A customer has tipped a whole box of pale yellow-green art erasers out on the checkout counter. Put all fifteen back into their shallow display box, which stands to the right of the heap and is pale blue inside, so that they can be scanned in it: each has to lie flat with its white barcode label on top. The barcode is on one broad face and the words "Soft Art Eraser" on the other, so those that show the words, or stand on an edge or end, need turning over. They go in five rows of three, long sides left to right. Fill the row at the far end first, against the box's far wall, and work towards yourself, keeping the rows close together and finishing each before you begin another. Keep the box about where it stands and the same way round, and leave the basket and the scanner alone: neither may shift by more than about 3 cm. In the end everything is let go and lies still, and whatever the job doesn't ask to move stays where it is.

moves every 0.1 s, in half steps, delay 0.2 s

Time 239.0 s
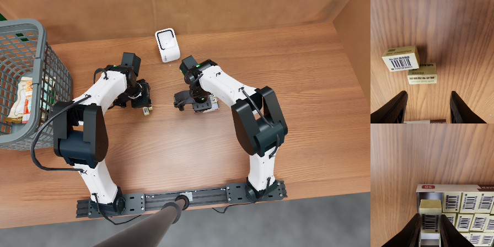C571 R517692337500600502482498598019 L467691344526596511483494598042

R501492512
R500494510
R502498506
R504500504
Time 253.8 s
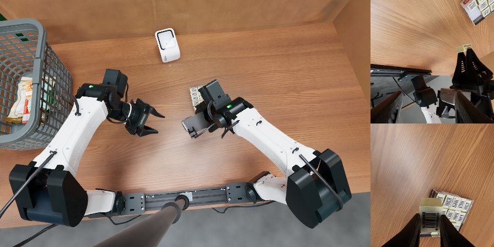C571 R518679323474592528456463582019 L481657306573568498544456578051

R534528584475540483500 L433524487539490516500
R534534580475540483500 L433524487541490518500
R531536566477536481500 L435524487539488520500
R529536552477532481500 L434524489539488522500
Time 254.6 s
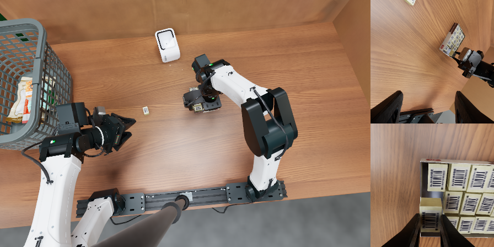C571 R525693338499600502480498598019 L459656304556568547541428555051

R499492516 L440526493530486532500
R499494514 L440526493530486532500
R499494514 L440526493528484533500
R501494514 L444526493526486533500
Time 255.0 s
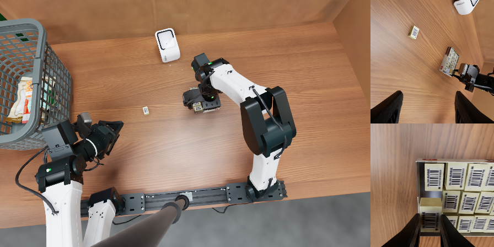C571 R525692338499600502481498598019 L449655303540562567548423542051

R500496510 L462526496515490525500
R502498506 L466528496509492522500
R504498504 L466526498509492522500
R504500502 L464524498511490523500
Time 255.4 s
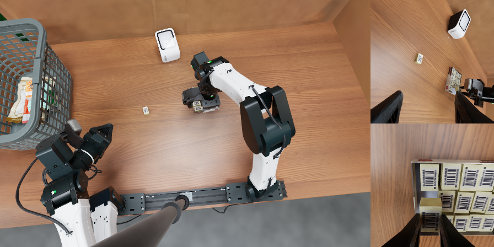C571 R524691340499600503481497598019 L442654302526555580556425534051

R504500502 L472524499505492516500
L476526499505494516500
L478524501507496518500
L478526499509496522500
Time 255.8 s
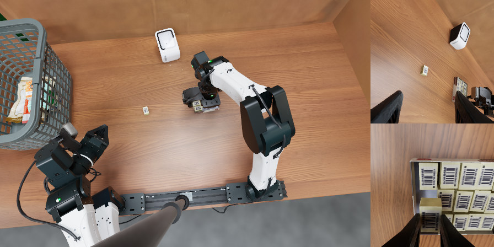C571 R525691340499600503482497598019 L437654301516550585562428531051

L480526499507496520500
L480526501505496520500
L478524501505496520500
L484524501501498514500
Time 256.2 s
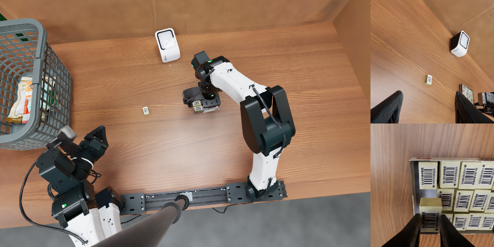C571 R525691340499600503482497598019 L435654301509544590569433526051

L488526501498498508500
L494526504494500504500
L494526502494500502500
L494524502494500502500
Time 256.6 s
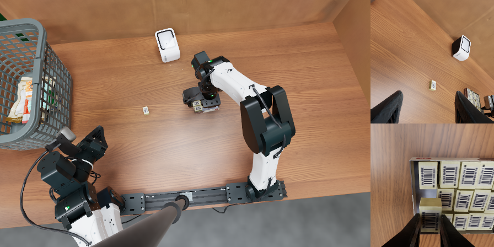C571 R525691340499600503482497598019 L433654301506542591573436525051

L496524502494500500500
L498522502
L498518502
L498510502
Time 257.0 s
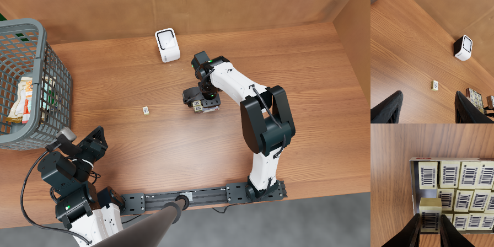C571 R525691340499600503482497598019 L433656301505543590573437525051

hold
hold
hold
hold
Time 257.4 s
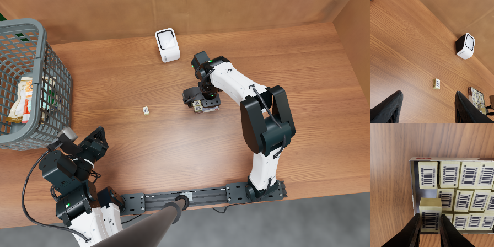C571 R525691340499600503482497598019 L433657301506544590573437526051

R504508496496500498500
R506516494494500498500
R506518494494500498500
R504516494494498498500
R502514494
R502514494496498498500
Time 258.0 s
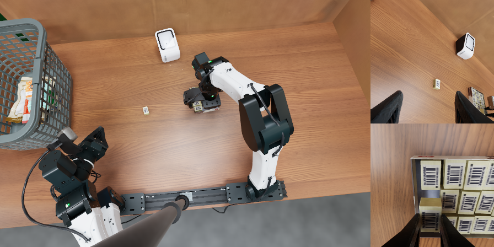C571 R526694339501600500483500598019 L433657301506544590573437526051

R502510496
R502508496
R500504496
R500504496
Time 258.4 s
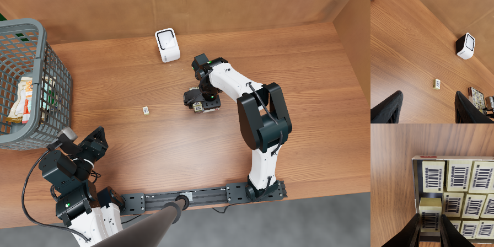C571 R526695339501600498483502598019 L433657301506544590573437526051

R500502496
R500502496
R500502496
R500502496
R496502500
R492504504502498500500
R490502505
R490500503
R492498504
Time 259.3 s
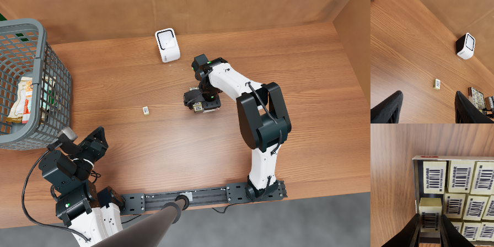C571 R526696339502600498482503598019 L433657301506544590573437526051

R492498504
R492498504
R492498504
R494498504
R494498504
R494498504
R494498502
R496498502
R498498502
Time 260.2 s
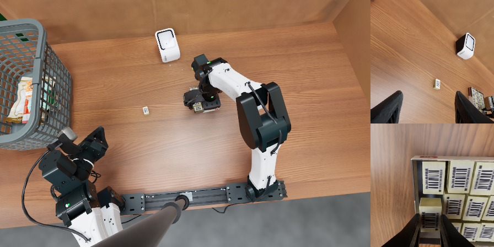C571 R526696339502600498482502598019 L433657301506544590573437526051

R498498504
hold
hold
hold
hold
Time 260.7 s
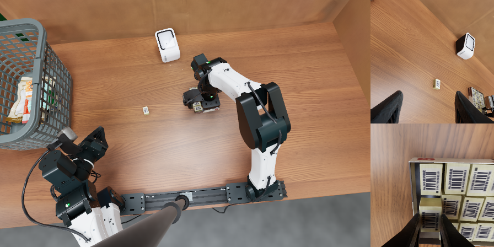C571 R525696339501600499482501598019 L433657301506544590573437526051

R500500498500500500514 L504492500500504510500
R502500498500500500508 L508486500501508518500
R498472508506500504500 L506488500501512528500
R491444518512500507500 L506490500498514536500
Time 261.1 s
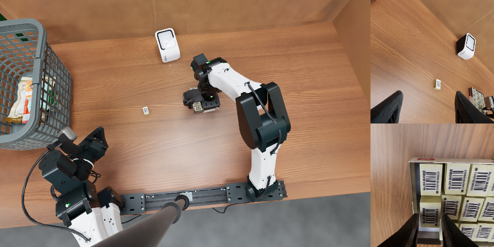C571 R525696339501600499482502598029 L432657301505544589574438527051

R489426525516500507500 L504490498498514538500
R489416517516508507507 L502490498498516544500
R490414505512518505507 L498486500500516550500
R470452501508532504500 L498484502499520556500
